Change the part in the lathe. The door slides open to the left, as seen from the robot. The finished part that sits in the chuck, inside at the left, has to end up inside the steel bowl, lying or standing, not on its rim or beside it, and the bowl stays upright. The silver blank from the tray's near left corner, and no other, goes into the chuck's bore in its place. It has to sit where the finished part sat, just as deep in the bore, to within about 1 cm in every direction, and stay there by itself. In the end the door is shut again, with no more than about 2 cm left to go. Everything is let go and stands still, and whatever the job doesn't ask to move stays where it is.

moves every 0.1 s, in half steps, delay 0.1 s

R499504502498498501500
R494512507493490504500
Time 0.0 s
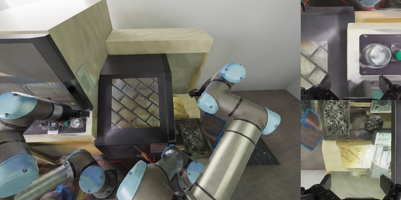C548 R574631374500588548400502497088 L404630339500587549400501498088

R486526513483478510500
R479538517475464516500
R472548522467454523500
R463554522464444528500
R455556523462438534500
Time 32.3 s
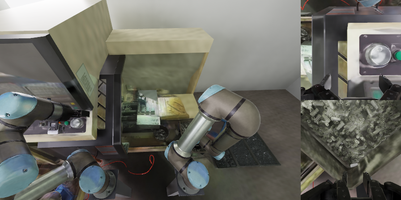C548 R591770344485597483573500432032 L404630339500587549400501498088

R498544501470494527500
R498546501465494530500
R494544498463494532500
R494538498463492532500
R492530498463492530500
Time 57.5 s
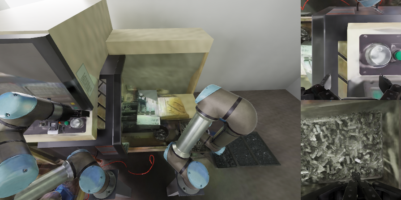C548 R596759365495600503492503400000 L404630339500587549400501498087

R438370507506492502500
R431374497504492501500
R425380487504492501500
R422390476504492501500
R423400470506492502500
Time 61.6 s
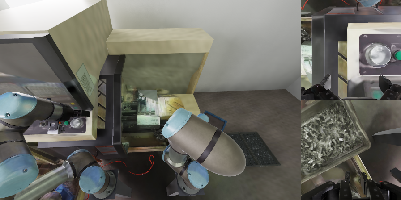C548 R578738356495600507452504412023 L404630339500587549400501498087

R520528503498518499500
R520526503500518500500
R518528501498518499500
R518528501498516501500
R518528501498516501500
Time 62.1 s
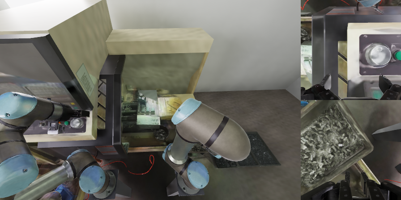C548 R582744356496600507440503420023 L404630339500587549400501498087

R520526503498516499500
R520526503498518499500
R520528503498518499500
R514518502500512500500
R514518504500512500500
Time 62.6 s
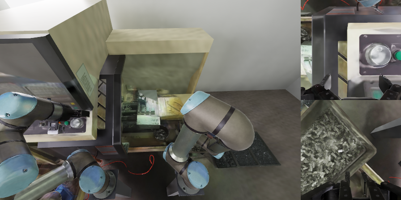C548 R586750357497600506431502428023 L404630339500587549400501498087

R516520502500512500500
R520528503498518499500
R520528501498518499500
R520526503498518499500
R514516502500510500500
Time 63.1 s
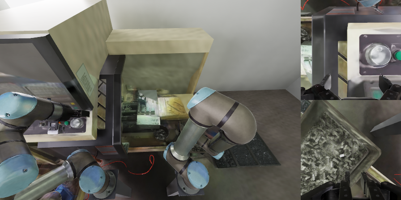C548 R590756357497600505422501438023 L404630339500587549400501498087

R514516504498510499500
R514520502498512499500
R518526503498516499500
R516522502500514500500
R516518502500512500500
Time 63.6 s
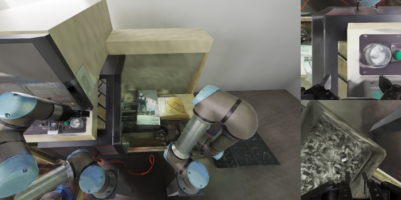C548 R593761358498600505416501445023 L404630339500587549400501498087

R514518502498512499500
R512514501498510499500
R510514503498508499500
R508512502500506500500
R510512503500508500500
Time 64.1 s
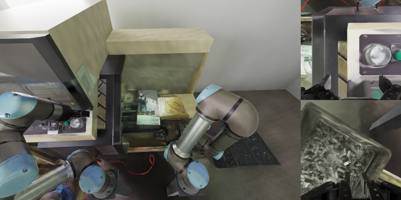C548 R595764358498600504413500451023 L404630339500587549400501498087

R510510501500508500500
R510510503500508500500
R508510500
R508508502500504500500
R506506502500504500500
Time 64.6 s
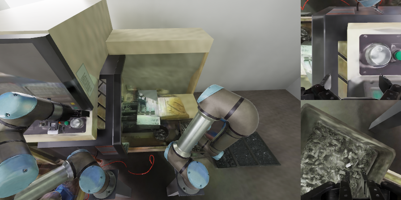C548 R597766358498600504410500456023 L404630339500587549400501498087

R506506502
R506506502500504500500
R506506502500504500500
R506504502
R504504499498504499500
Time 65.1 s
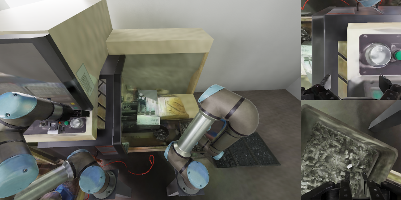C548 R598767358498600504409500458023 L404630339500587549400501498087

R504504501
R504506501498504499500
R504506501
R506506502500504500500
R506504500
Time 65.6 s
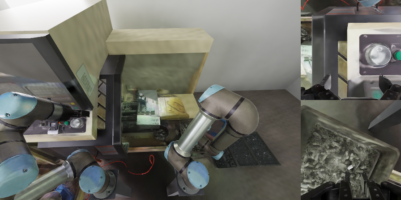C548 R599768358498600503408500460023 L404630339500587549400501498087

R506504502
R504504501501502498500
R504504501
hold
hold
